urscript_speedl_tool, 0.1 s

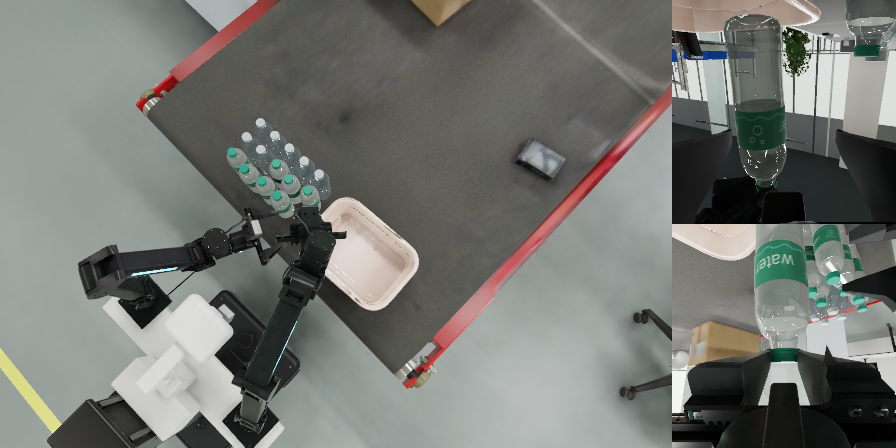R -65 1118 278, -6 58 82, -100 -3 -6, 27. L -153 1224 274, 94 8 34, -34 -1 94, 83. Camera 1488, 0 97 23, 100 0 0

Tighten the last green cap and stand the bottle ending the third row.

speedl(in_tool([-0.008, 0.055, 0.017, -0.18, -0.02, -0.12]), a=5) # right
rq_move(255) # right
speedl(in_tool([-0.004, -0.022, 0.036, 0.00, 0.00, 0.00]), a=5) # left
rq_move(0) # left
